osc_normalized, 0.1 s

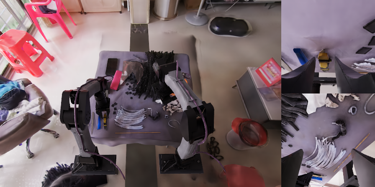R 314 -129 150, 9 -15 -98, -91 -42 -2, 86. L 269 206 13, -20 -2 -98, 13 -99 -1, 33. Camera -86 -23 886, 51 1 -86, -1 -100 -1

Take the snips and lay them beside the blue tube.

[0.000, 0.000, 0.000, 0.000, 0.000, 0.000, -1.00, -0.008, 0.005, 0.069, 0.002, -0.005, 0.000, 0.25]
